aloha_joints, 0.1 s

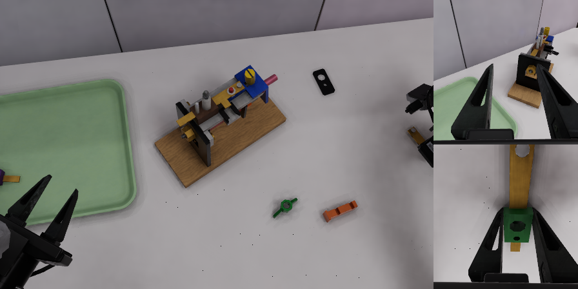R joints -12 121 -91 60 1 -38, 337 -403 14, 3 2 -100, 42 -91 -1, 26. L joints -2 65 -27 -41 -33 -1, 282 228 256, 81 -58 0, -58 -81 1, 40. Camera 71 47 912, 36 -5 -93, -14 -99 0
[-0.028, 1.137, -0.470, -0.708, -0.572, -0.021, 0.43, -0.218, 2.118, -1.587, 1.039, 0.023, -0.663, 0.28]

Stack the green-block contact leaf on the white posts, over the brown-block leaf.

[-0.028, 1.137, -0.470, -0.708, -0.572, -0.021, 0.43, -0.218, 2.117, -1.586, 1.038, 0.023, -0.662, 0.00]
